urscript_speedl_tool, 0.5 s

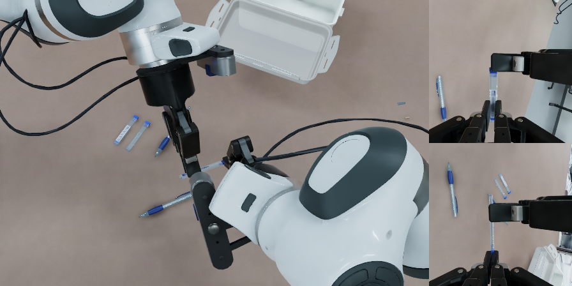R 36 630 267, -28 71 65, -23 -71 67, 4. L -28 627 256, 24 71 -66, 29 -70 -65, 10. Camera 799, 1 90 43, 100 -1 0

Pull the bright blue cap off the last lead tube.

speedl(in_tool([-0.026, 0.000, 0.000, 0.00, 0.00, 0.00]), a=5) # right
rq_move(248) # right
speedl(in_tool([0.000, 0.000, 0.000, 0.00, 0.00, 0.00]), a=5) # left
rq_move(229) # left
